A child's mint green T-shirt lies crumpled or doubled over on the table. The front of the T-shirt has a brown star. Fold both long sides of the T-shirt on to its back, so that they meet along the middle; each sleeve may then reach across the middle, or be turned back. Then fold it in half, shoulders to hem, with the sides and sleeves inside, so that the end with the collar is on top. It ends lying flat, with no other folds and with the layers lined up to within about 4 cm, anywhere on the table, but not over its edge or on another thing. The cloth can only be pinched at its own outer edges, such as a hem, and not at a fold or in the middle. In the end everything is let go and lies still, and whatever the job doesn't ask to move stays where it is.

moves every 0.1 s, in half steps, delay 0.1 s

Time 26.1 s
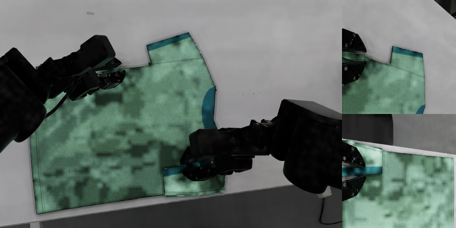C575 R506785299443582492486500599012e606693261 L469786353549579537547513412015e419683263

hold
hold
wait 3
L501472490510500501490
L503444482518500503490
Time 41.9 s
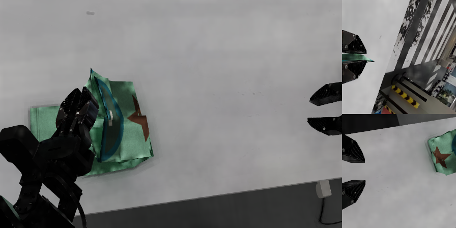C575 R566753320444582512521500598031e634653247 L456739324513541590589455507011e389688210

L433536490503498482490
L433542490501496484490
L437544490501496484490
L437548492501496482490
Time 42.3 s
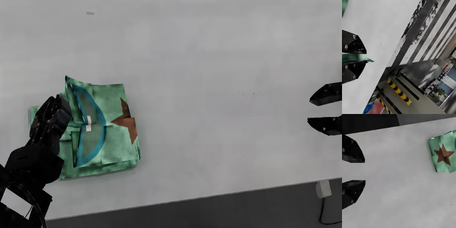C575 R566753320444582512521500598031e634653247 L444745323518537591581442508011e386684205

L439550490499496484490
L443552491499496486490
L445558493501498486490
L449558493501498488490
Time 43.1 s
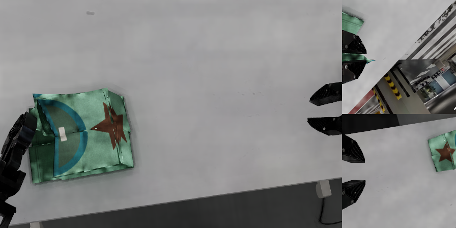C575 R566753320444582512521500598031e634653247 L426766320523532592565424510011e390689202

L462568496493494488490
L466566496491494489490
L478536499496496494490
L488518497
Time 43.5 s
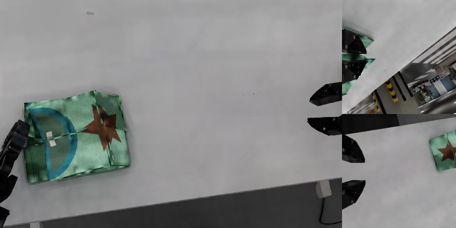C575 R566753320444582512521500598031e634653247 L420777320522533592557419515011e393694203

L498508494498500500522
L500500496500502500522
L497468486500500500518
L494436474500500500507
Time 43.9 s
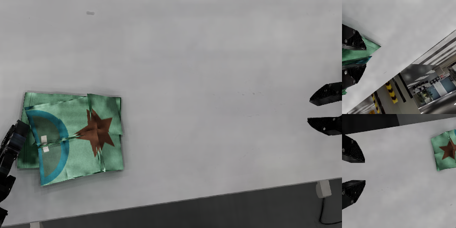C575 R566753320444582512521500598031e634653247 L419777319522534591557419516027e393692202

L494420472
L498422472
L503454482
L505486492
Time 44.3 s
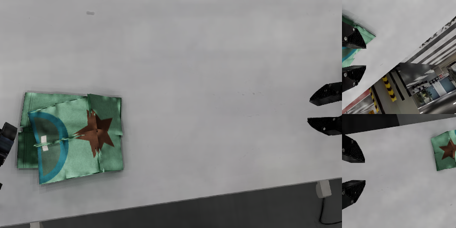C575 R566753320444582512521500598031e634653247 L417763314522534592557420516031e385682198

L502502496
hold
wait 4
L506506504489504509500
L512512507479508519500
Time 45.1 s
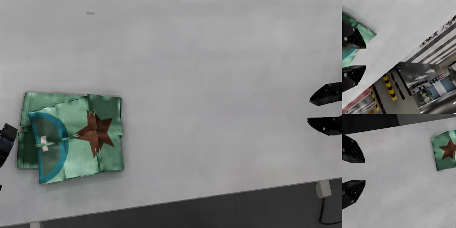C575 R566753320444582512521500598031e634653247 L418764313522536591558421517031e384680198

L517504513477510523500
L519506511477510521500
L521506511477510521500
L519506513477510521500
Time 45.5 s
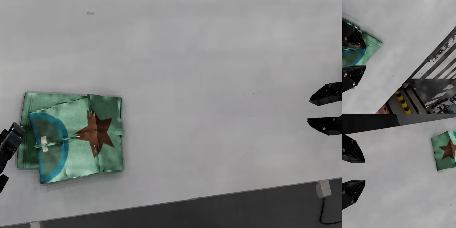C575 R566753320444582512521500598031e634653247 L420767314520555581571435527031e382676201

L519504513477512521500
L517506515479510521500
L521506515479510521500
L523506513477510521500
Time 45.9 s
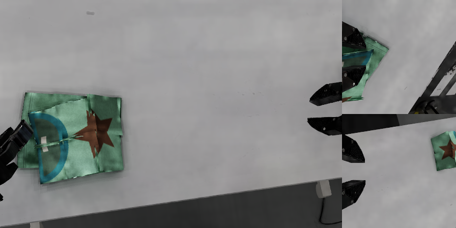C575 R566753320444582512521500598031e634653247 L422770315514572568583453531031e382676206

L519502515481510519500
L517504515483508517500
L511506509485506515500
L513504511487506513500
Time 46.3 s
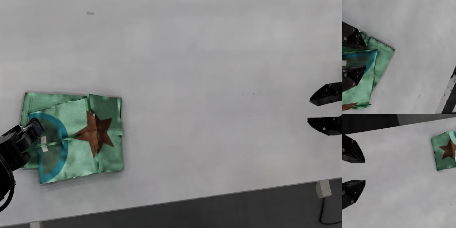C575 R566753320444582512521500598031e634653247 L425771317508582556590470532031e384680214

L509508509485506515500
L511506509485506513500
L506502508492504506500
L502498506
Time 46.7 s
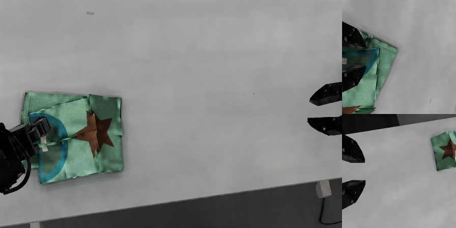C575 R566753320444582512521500598031e634653247 L427773318502588547594482530031e387683220

hold
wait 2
L500514500
L498528500
L500534498
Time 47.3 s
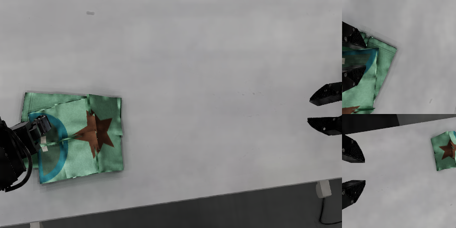C575 R566753320444582512521500598031e634653247 L427774318502588547594482530031e387683221

L500530496
L500524498
L500514498
L500506498500500500469
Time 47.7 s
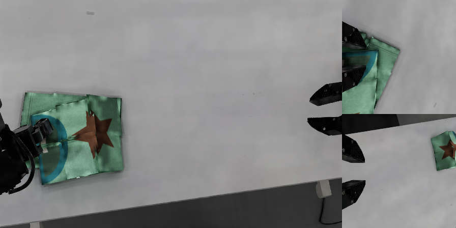C575 R566753320444582512521500598031e634653247 L427779318502588547594482530031e389685221

L502502500500500500469
L502500500500500500478
L502500500500500500488
L500500500500500500488
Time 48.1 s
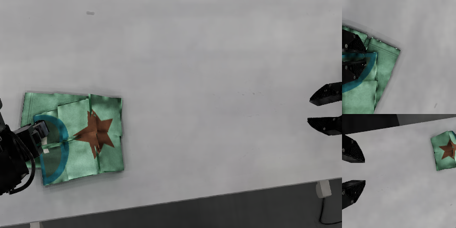C575 R566753320444582512521500598031e634653247 L427779318501588547594483530013e389685221

L500500500500500500488
L500486500
L500472500
L500476502
L500490504
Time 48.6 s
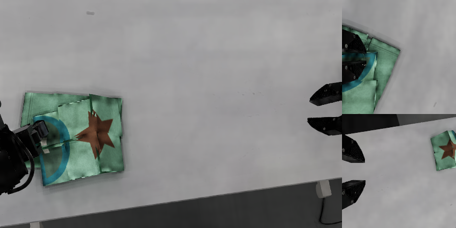C575 R566753320444582512521500598031e634653247 L427777318501588547594483530013e388684221

hold
hold
hold
hold
L500478504510500503490
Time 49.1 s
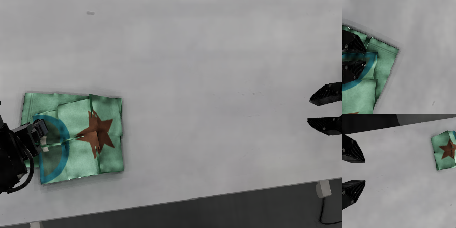C575 R566753320444582512521500598031e634653247 L427776318501588547594483530013e388684220

L502458508520500507490
L505458512527502508490
L507464520529506508490
L507480516520506505490
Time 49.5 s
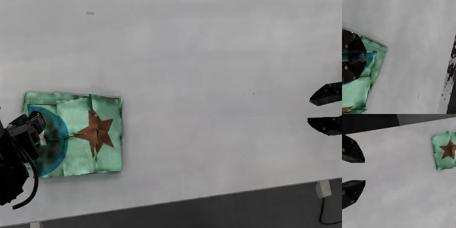C575 R566753320444582512521500598031e634653247 L426769321497580560595483526013e386683217

L505492510510504501490
L501496510508502502490
L499494514510502503490
L501496512508504503490
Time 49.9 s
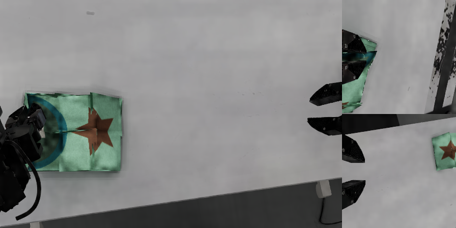C575 R566753320444582512521500598031e634653247 L427766324497573568596483522013e386683215

L501498510508504502490
L500500506
hold
hold
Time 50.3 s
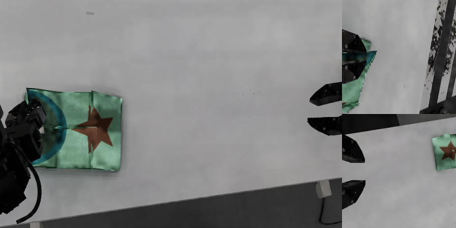C575 R566753320444582512521500598031e634653247 L427765326498570571597484520012e386684215

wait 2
L515480509
L531460518504504500490
L544444529506508500490
L542448527504508502490
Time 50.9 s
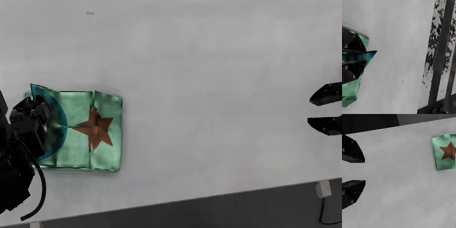C575 R566753320444582512521500598031e634653247 L431761328498570572597484518012e387684217

L544446529504510500490
L546448531504512500490
L528464528502510500490
L511482523502508500490
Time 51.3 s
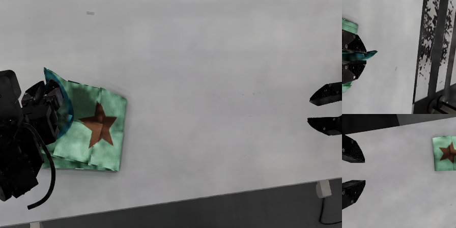C575 R566753320444582512521500598031e634653247 L439752333503568573598484511012e387684221

L499494518502506500490
L499496516500504500490
L501496516500504500490
L503494518500506500490
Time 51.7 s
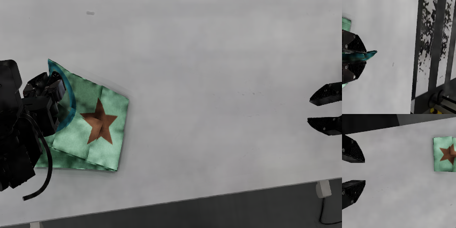C575 R566753320444582512521500598031e634653247 L440751336507568573598484506012e388683223

L501496512
L498496506
hold
hold
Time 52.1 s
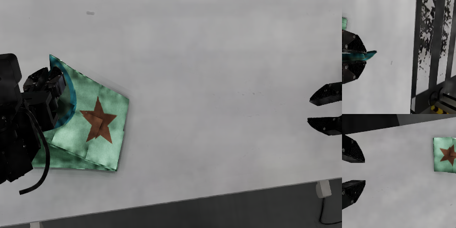C575 R566753320444582512521500598031e634653247 L440751338508568573599484504012e388683225

hold
hold
hold
hold
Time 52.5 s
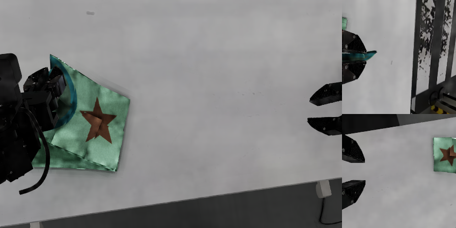C575 R566753320444582512521500598031e634653247 L440750338508568573599484504012e388683225

hold
hold
hold
hold
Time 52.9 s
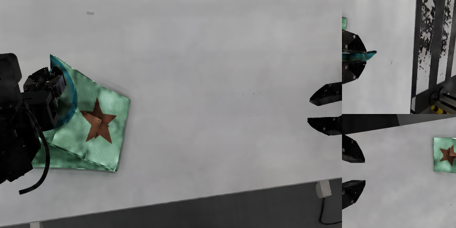C575 R566753320444582512521500598031e634653247 L440750338508568573599484504012e388683225

hold
hold
hold
hold
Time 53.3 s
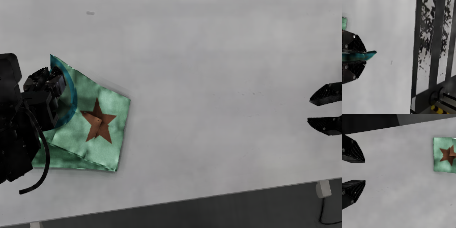C575 R566753320444582512521500598031e634653247 L440750338508568573599484504012e388683225

hold
hold
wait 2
L482520503504502500490
L462540504506504500490
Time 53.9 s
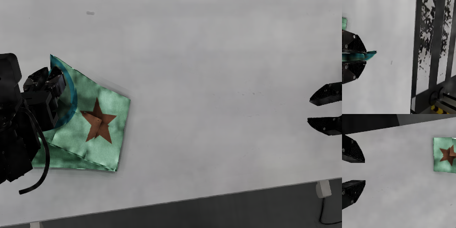C575 R566753320444582512521500598031e634653247 L440750339509567573599483503012e388683224

L450560495
L453562493502500502490
L461558482502498502490
L464560468498494500490
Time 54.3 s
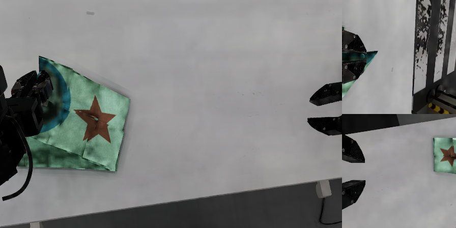C575 R566753320444582512521500598031e634653247 L431760339510565576599484501012e388684221

L471556458498492500490
L475554451498492500490
L488536465
L488534475498496500490
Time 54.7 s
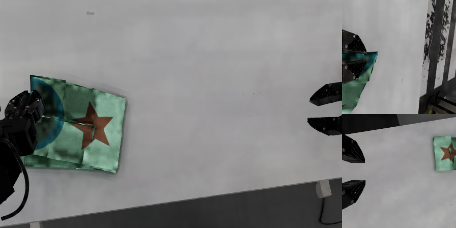C575 R566753320444582512521500598031e634653247 L426770332506565576598483506012e388685217

L489532481
L490540475498496500490
L497524484
L498520496
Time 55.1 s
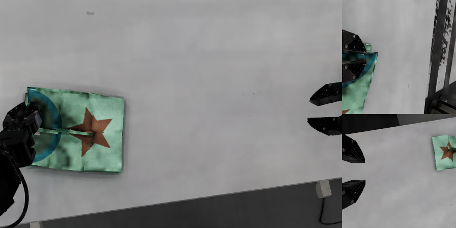C575 R566753320444582512521500598031e634653247 L423776328504566575598484509012e388687215

L496522502500502500490
L498524502
L496518502e512516497
L498514504
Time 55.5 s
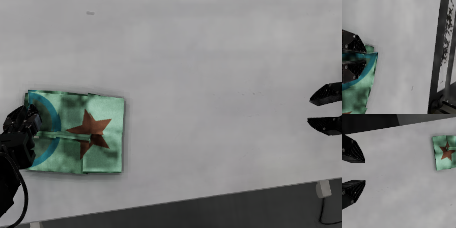C575 R566753320444582512521500598031e634653247 L422780328505566575598484508012e390688215

L498516502500500500490
L498516502
L500514502
L500508500
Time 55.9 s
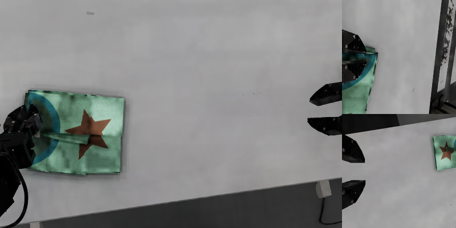C575 R566753320444582512521500598031e634653247 L422782329505566575598484508012e391690215

L502504500
hold
hold
L504500500
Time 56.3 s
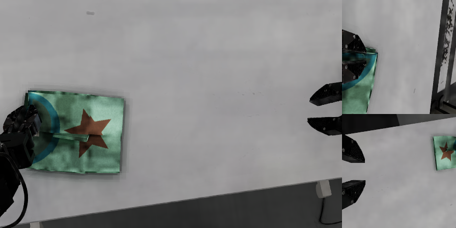C575 R566753320444582512521500598031e634653247 L421783329505566575598484508012e392691215

L504500500
L504500500
hold
hold
